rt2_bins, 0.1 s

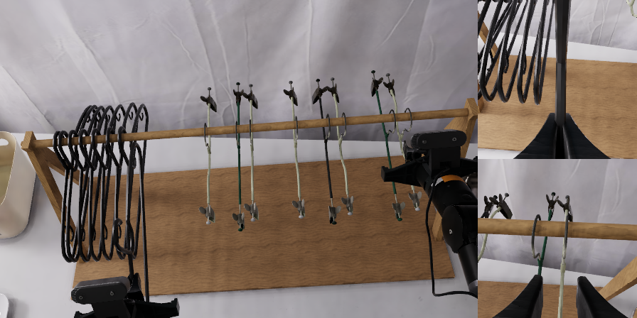R 528 -219 352, 90 16 -41, 17 -99 0, 25. L 261 264 302, 87 16 -47, 19 -98 2, 3. Camera 10 -1 1075, 55 12 -83, 10 -99 -8

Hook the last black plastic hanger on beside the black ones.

0 128 128 128 128 128 128 187 136 128 129 129 134 128 255
